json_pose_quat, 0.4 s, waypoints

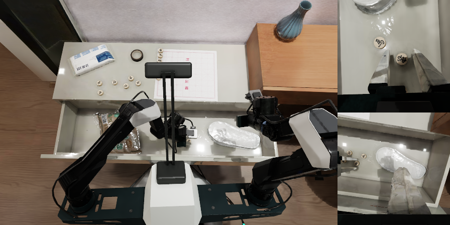R 236 -318 371, 48 4 -88, 9 -100 0, 0. L 198 -106 125, -5 -64 -76, -100 8 0, 40. Camera -27 -2 1230, 32 0 -95, -4 -100 -1
{"right": {"position": [0.236, -0.318, 0.371], "rotation": [0.010, -0.968, -0.043, -0.246], "gripper": 0.000}, "left": {"position": [0.198, -0.106, 0.125], "rotation": [0.252, 0.636, -0.691, 0.233], "gripper": 0.040}}

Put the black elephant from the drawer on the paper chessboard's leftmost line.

{"right": {"rotation": [0.010, -0.968, -0.043, -0.247]}, "left": {"position": [0.195, -0.100, 0.091], "rotation": [0.251, 0.636, -0.692, 0.233], "gripper": 0.041}}
